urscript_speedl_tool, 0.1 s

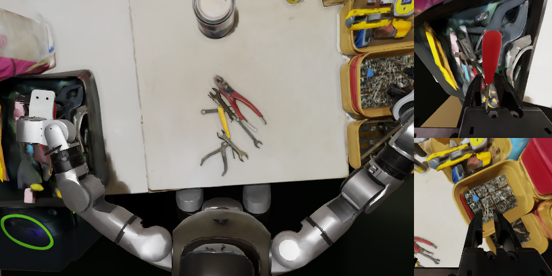R 397 701 52, 18 86 48, 94 0 -35, 17. L -456 727 -37, -37 93 1, 93 37 -7, 20. Camera 874, -6 99 -9, 100 6 0

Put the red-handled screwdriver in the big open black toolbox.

speedl(in_tool([0.000, 0.000, 0.000, 0.00, 0.00, 0.00]), a=5) # right
rq_move(200) # right
speedl(in_tool([0.000, -0.005, -0.001, 0.02, -0.02, -0.03]), a=5) # left
rq_move(255) # left
